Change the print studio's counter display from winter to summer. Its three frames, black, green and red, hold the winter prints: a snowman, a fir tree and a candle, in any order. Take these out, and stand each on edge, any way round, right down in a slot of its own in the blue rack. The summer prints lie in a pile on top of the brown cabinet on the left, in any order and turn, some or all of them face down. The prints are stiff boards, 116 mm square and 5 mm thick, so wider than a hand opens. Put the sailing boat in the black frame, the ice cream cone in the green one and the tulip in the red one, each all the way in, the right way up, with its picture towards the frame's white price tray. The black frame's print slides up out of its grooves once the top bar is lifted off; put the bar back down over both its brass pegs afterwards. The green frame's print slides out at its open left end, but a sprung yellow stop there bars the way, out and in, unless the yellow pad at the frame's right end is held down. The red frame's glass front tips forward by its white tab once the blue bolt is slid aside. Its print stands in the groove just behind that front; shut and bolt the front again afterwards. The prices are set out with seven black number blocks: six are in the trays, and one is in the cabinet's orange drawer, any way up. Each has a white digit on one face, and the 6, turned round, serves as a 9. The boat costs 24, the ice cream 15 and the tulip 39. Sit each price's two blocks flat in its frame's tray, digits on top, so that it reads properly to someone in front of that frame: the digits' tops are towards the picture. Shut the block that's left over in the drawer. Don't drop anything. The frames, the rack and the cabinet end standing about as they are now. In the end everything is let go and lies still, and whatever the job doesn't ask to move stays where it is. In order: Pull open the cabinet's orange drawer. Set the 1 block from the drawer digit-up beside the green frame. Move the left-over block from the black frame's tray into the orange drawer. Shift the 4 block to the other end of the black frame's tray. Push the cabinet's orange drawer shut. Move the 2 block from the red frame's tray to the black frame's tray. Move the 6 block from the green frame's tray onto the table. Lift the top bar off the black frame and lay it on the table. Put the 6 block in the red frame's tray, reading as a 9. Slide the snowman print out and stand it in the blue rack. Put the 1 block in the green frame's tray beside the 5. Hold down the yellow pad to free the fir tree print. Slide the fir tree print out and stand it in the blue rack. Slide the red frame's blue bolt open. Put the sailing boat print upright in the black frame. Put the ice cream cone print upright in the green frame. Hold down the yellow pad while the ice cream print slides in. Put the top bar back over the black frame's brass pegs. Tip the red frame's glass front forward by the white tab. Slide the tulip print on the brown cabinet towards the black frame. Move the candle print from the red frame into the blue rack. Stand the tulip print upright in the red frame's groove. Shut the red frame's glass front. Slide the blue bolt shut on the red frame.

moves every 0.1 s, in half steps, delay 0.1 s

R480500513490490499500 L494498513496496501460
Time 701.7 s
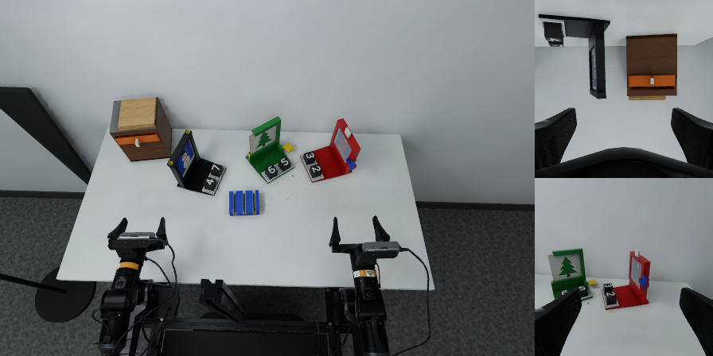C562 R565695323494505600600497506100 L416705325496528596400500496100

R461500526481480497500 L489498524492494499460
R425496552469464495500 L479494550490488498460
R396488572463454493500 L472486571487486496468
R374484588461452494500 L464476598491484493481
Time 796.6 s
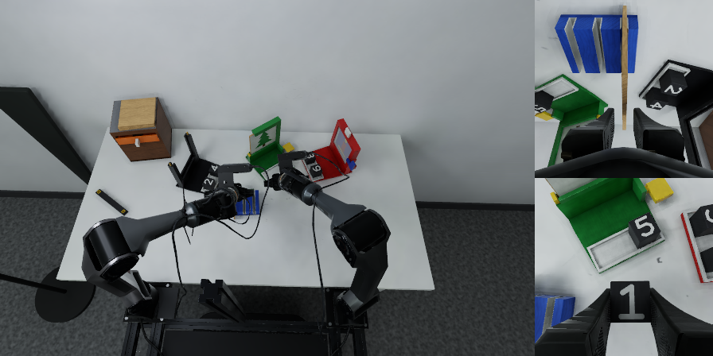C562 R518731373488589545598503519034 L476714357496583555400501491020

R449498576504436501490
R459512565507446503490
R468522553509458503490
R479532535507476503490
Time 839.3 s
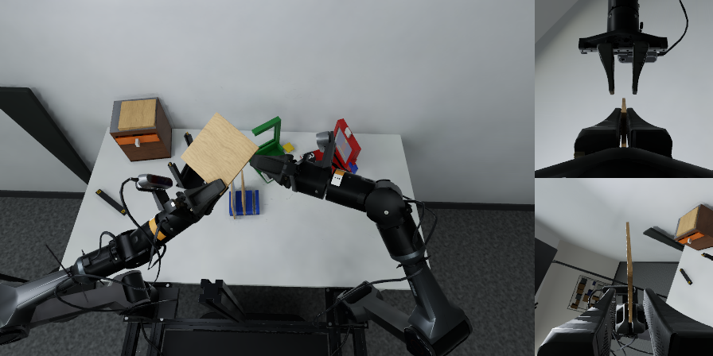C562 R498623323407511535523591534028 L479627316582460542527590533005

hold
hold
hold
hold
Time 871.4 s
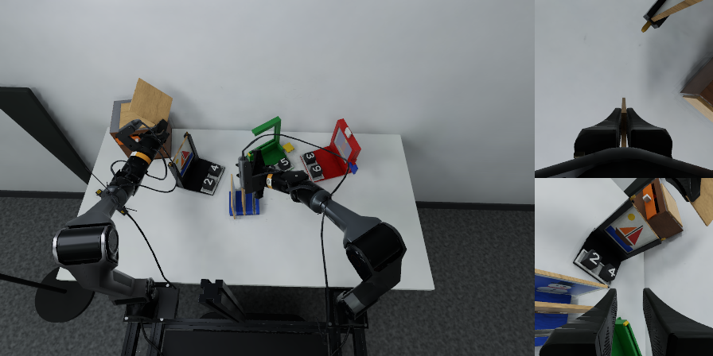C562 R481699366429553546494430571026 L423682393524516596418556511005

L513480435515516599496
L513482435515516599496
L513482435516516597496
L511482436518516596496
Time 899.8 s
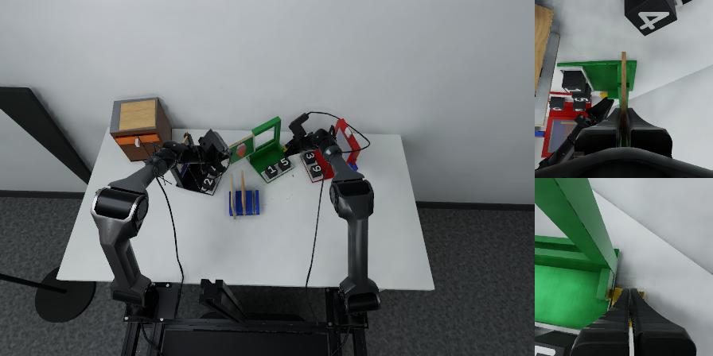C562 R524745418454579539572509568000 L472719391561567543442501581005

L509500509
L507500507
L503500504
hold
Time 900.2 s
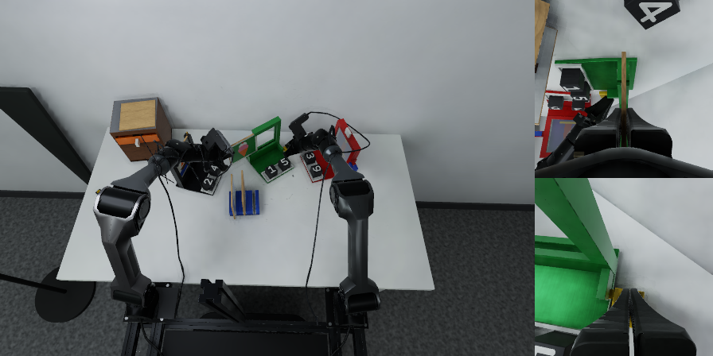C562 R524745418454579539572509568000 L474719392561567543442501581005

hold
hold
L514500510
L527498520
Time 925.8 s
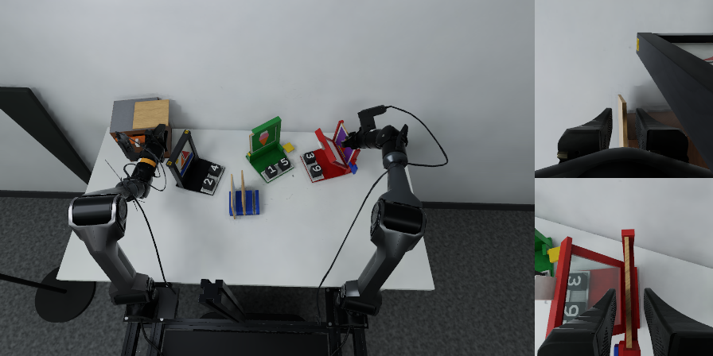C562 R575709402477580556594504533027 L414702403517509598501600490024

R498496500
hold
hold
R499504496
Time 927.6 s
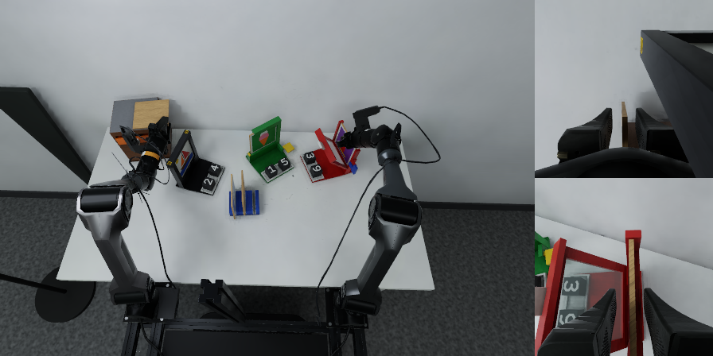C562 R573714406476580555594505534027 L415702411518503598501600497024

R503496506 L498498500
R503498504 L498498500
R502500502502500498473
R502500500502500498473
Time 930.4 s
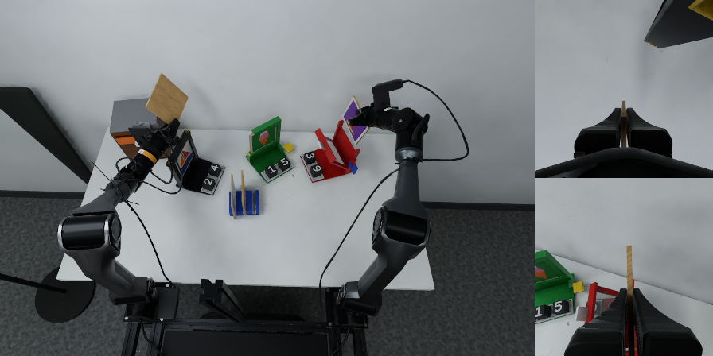C562 R574679404472567569594504534005 L433683396541509591414538534005

L543486451536526592496
L545486451538526591496
L543486451540528589496
L545488449542528589496
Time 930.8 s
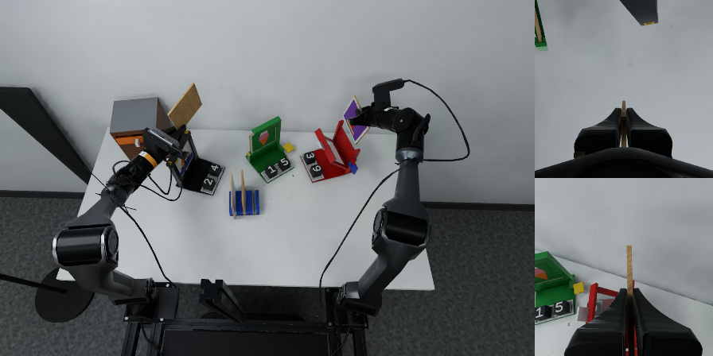C562 R574678404472567569594505534005 L443680387551513585419476553005

L545488449543528587496
L543486451545530584496
L541486451547530584496
L540484454549530582496
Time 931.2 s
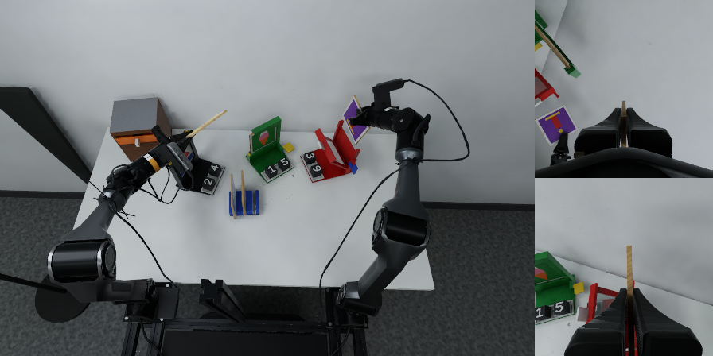C562 R574678404472567569594505534005 L451679378560519578453430554005

L538478456553530581496
L536476458554532579496
L533478461551530573496
L529480463550528567496
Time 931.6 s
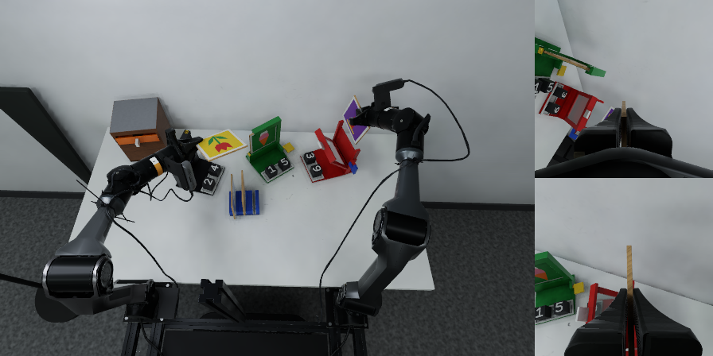C562 R574678404472567569594505534005 L458678370567525570501406533005

L519484475540520551496
L510486484530512536496
L501488494517504520496
L496488501509498509496
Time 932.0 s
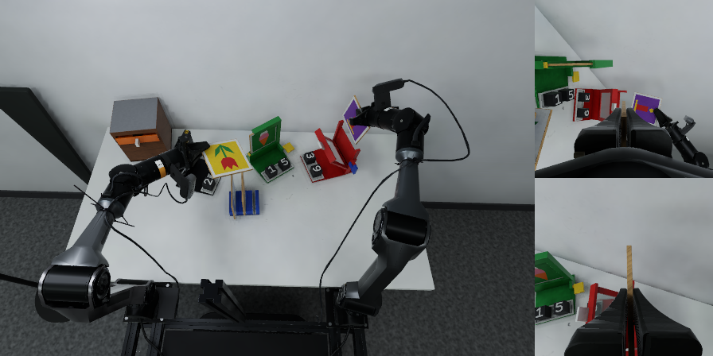C562 R574678404472567569594505534005 L461678366569528566525404515005

L493488505505496503496
L493488505502494502496
L493488505502494502496
L493490505502494500496
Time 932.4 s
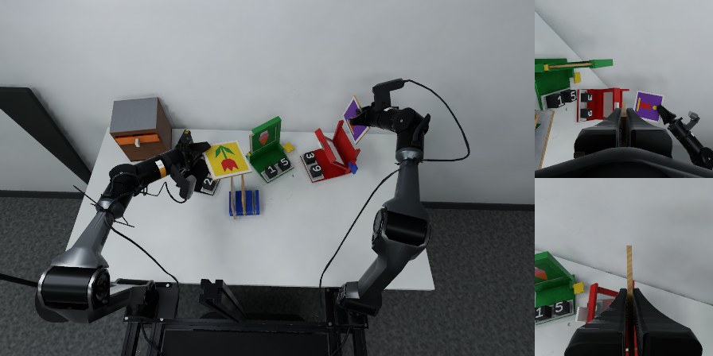C562 R574678404472567569594505534005 L462677365570529566528405512005

L493492505
L494494503
L496496503
L498496502
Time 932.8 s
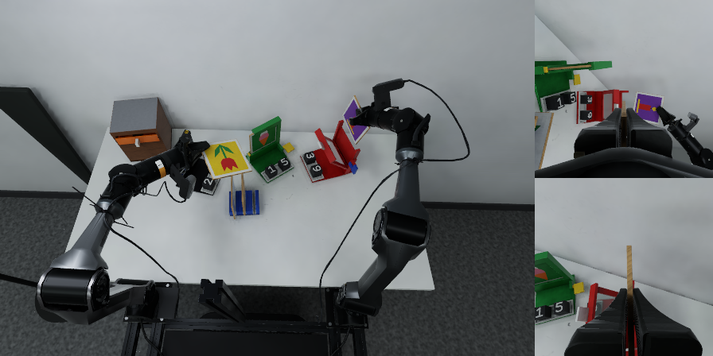C562 R574678404472567569594505534005 L461676366569528567528405512005

hold
hold
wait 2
R474494490495498497496 L473488510499484492496
R451490481491496495496 L448478520500468484496
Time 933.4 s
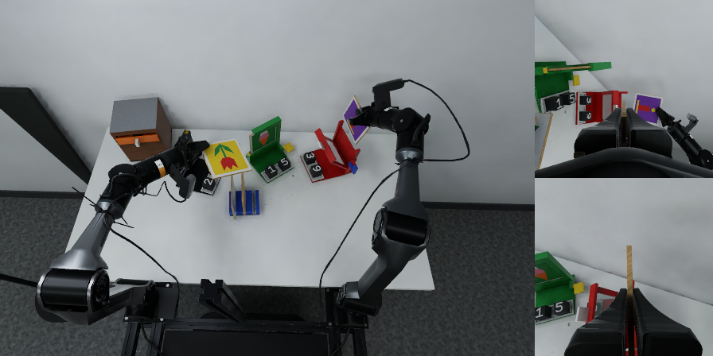C562 R574678404472567569594504534005 L461676366568528568527405512005

R410484463484494490496 L406460536497444468496
R379480447480490485496 L374452547497428456496
R363490436482492485496 L360448549497424450496
R364500429484496486496 L357448548497426450496
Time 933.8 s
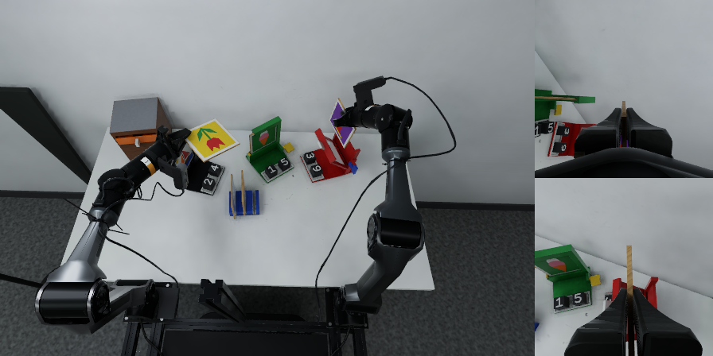C562 R555674396473574561592501539005 L444666374543515589501401516005

R370522426485506492496 L386462535496442458496
R376544426483514496496 L415470525497458468496
R380562427484522502496 L453480513499478482496
R382566431489528506496 L479490505501490492496
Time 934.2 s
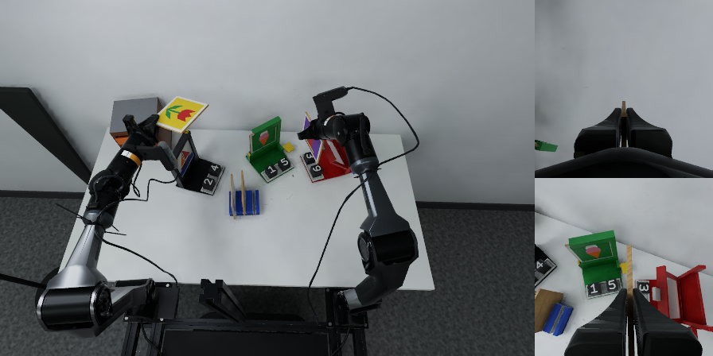C562 R534677385476580555593502537005 L430661379520511597479403516005

R385566432493532505496 L494496503
R385566434497532505496
R387570434502530502496
R389578436506526501496
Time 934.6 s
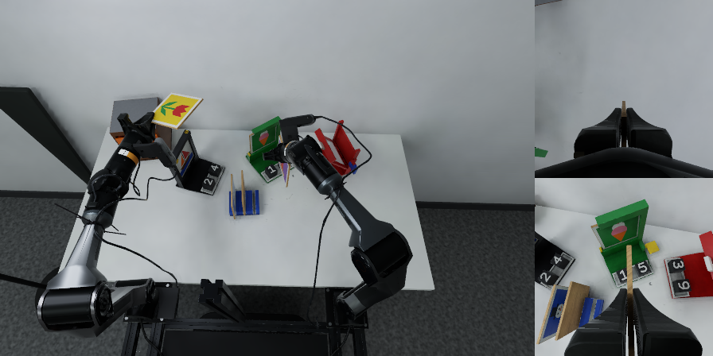C562 R514688371483583554598506521005 L428660380517511598475404515005

R396592443508522499496
R405600447508518497496
R434596465508512497496
R459588480508506497496
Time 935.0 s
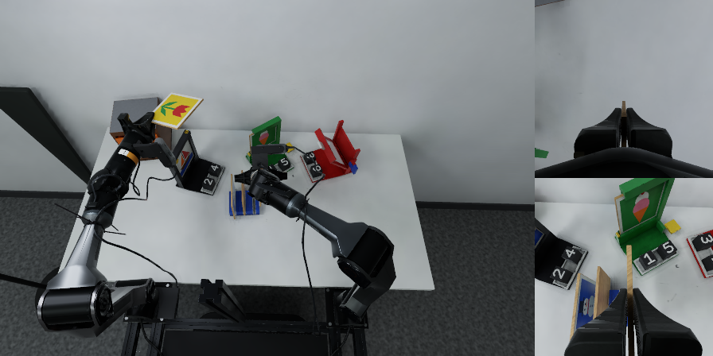C562 R497701360490581558599506508005 L428660380517511598476404514005

R481574495506502497496
R490564501
R494544503
R496528501
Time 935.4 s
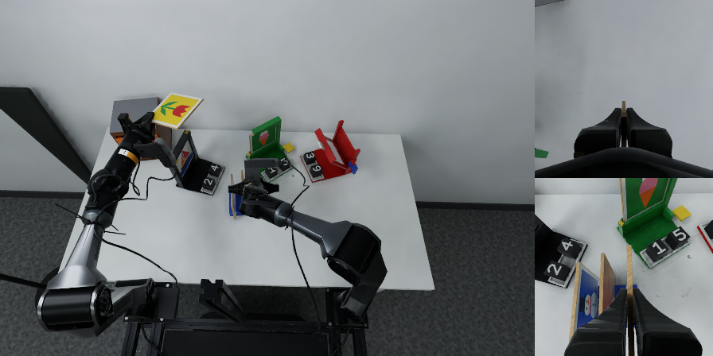C562 R494711358492580560600506505005 L428660380517510598476404514005

R498518500
R498516500501496494496
R500516498501496494496
R500516498501498494496
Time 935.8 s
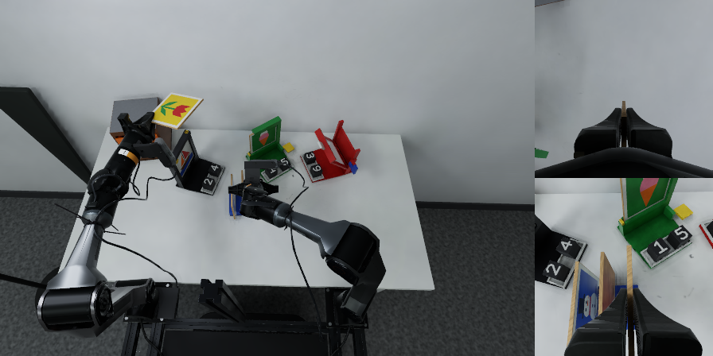C562 R494712358492579560600506505005 L428660380517510598476404514005

R500512498
R498508500
hold
hold
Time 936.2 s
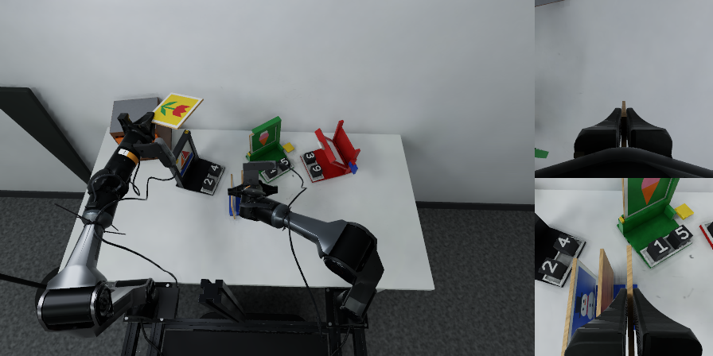C562 R494714358493579561600504506005 L428660380517510598476404514005

hold
hold
R500512500
R500522500
R500532498
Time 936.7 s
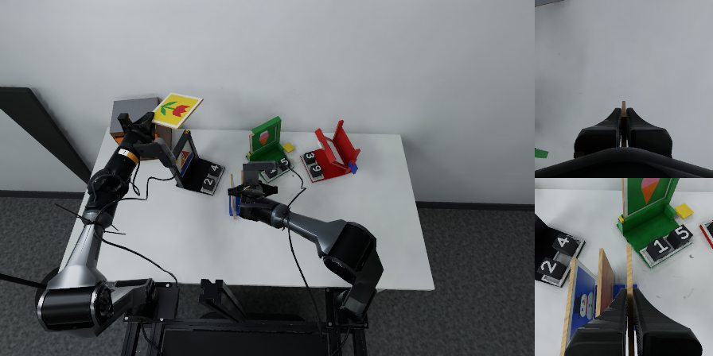C562 R494715358494579561600504506005 L428660380517510598476404514005

R498536498
R498538500
R498536500498498500496
R500522500
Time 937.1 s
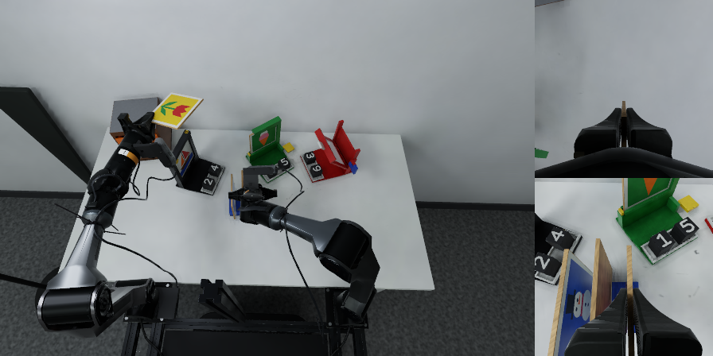C562 R493721358494579561600503506005 L428660380517510598476404514005

R500510500
hold
hold
R500502502500500500516
R500502502500500500516
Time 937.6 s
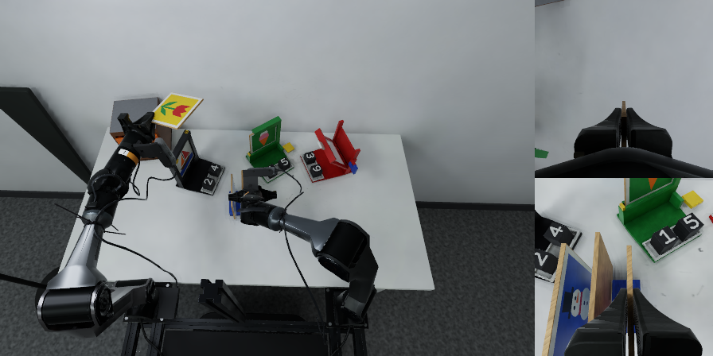C562 R493722358493579560600504507009 L428660380517510598476404514005

R500502500500500500511
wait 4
R502484488
R504468475
R505458469
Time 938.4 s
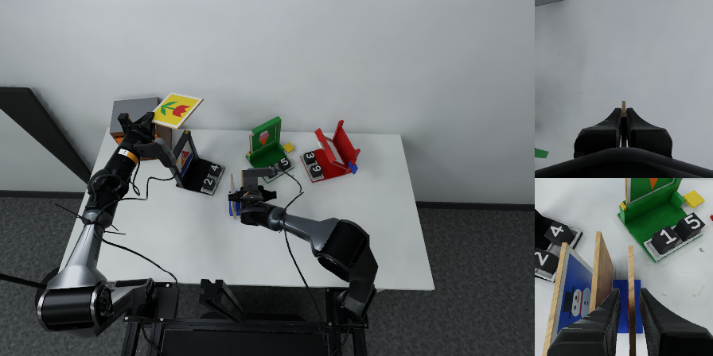C562 R493722357492579560600504508019 L428660380517510598476404514005

R507452465
R514450498496510513511 L518520513490498499496
R523446529493516523511 L534540527480496499496
R531422574490526544505 L558572550467488493496
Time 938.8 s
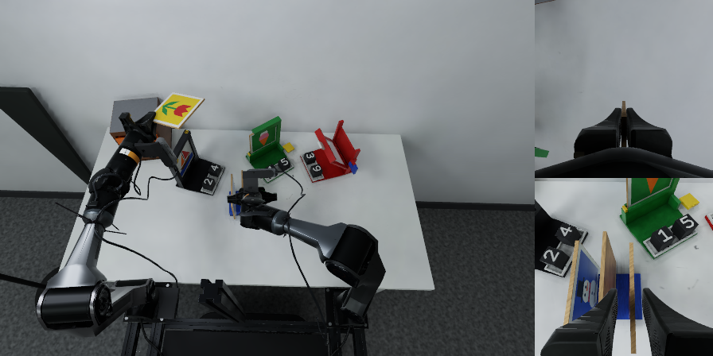C562 R494716355491580559600508504029 L431661381518514597476405518005

R536400604489532560500 L573598566456480490496
R530382619489534574500 L582614575456470492496
R522378622490532584500 L584616574461464494496
R504380619493526590500 L577604569476462500496
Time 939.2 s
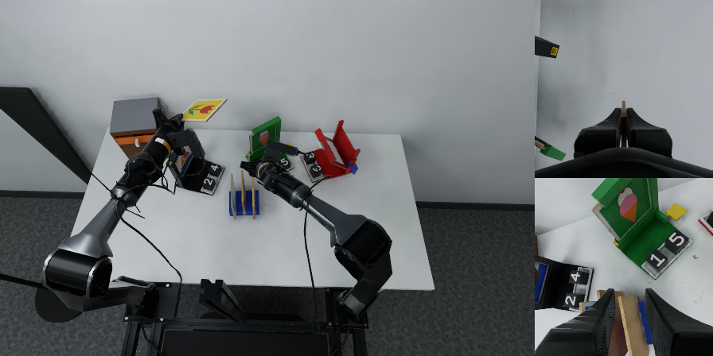C562 R501702374475579556589542481029 L447678394508537593469413537005

R489386617494522594500 L573594566489462508496
R470404614492516596500 L552570549499468508496
R458412613492512596500 L534546537507476509496
R448438601496508580500 L511516521509486507496
